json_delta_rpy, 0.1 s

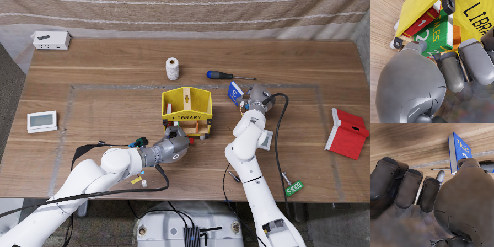R 670 -209 86, 42 25 -87, -53 85 -1, 32, tips -36 -145 233, -32 -181 233, -14 -149 134, 6 -152 126, 27 -156 120. L 490 51 134, 86 -4 -51, -2 -100 4, 14, tips -37 155 228, -38 176 229, -9 137 133, 10 139 129, 36 142 125. Camera 108 25 1037, 43 -1 -90, -1 -100 0

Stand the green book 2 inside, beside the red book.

{"right": {"grip": 0.36}, "left": {"position": {"x": 3.5, "y": -0.1, "z": 0.2}, "rotation": {"roll": -0.3, "pitch": -0.2, "yaw": 0.1}, "grip": 0.00}}
